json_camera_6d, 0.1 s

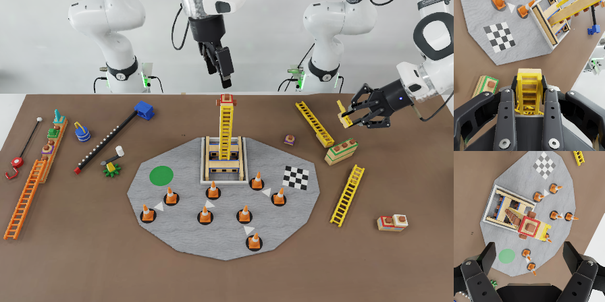R -17 -175 802, 18 73 65, 40 55 -73, 87. L 348 -92 924, -70 40 59, -58 -79 -16, 31. Camera 890, 3 -59 -81
{"right": {"position": [-0.017, -0.175, 0.802], "rotation": [0.898, -0.395, 0.193, 0.400, 0.552, -0.731], "gripper": 0.087}, "left": {"position": [0.348, -0.092, 0.924], "rotation": [-0.407, 0.460, -0.789, -0.584, -0.795, -0.162], "gripper": 0.031}}

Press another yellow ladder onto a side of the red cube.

{"right": {"position": [-0.015, -0.163, 0.800], "rotation": [0.971, -0.208, -0.118, 0.088, 0.770, -0.632], "gripper": 0.088}, "left": {"position": [0.266, -0.107, 0.892], "rotation": [-0.457, 0.116, -0.882, -0.332, -0.942, 0.048], "gripper": 0.000}}
